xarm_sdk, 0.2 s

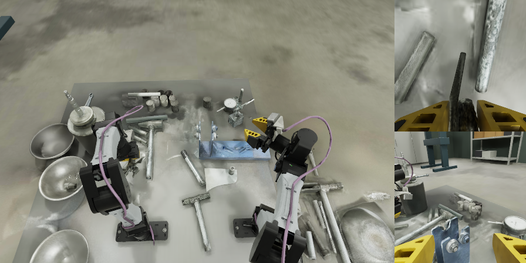R 272 -187 324, 66 75 -1, 75 -66 -1, 50. L 275 283 123, 8 -10 -99, 13 -99 11, 23. Camera -178 14 958, 57 -1 -82, -3 -100 -1
right.set_servo_cartesian([271.9, -186.8, 324.5, -128.2, -89.5, -3.0])
right.set_gripper_position(454)
left.set_servo_cartesian([274.6, 283.0, 122.9, 173.6, -3.8, 7.7])
left.set_gripper_position(205)

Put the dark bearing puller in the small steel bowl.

right.set_servo_cartesian([271.9, -186.8, 324.7, -137.9, -89.6, 6.6])
left.set_servo_cartesian([238.8, 313.5, 121.9, 174.7, -3.8, 18.0])
left.set_gripper_position(88)
